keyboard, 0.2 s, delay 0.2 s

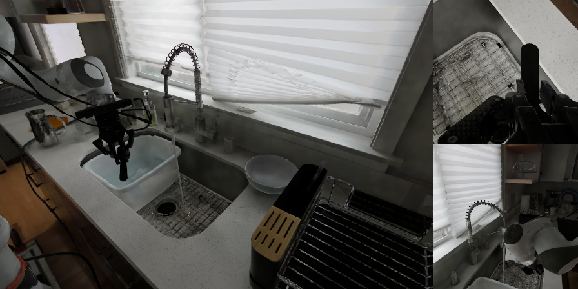R -324 424 599, 30 83 -48, -94 17 -30, 20. Camera 543, -1 52 85, 100 1 0

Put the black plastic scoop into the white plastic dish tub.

> a9 f9 w17 x20
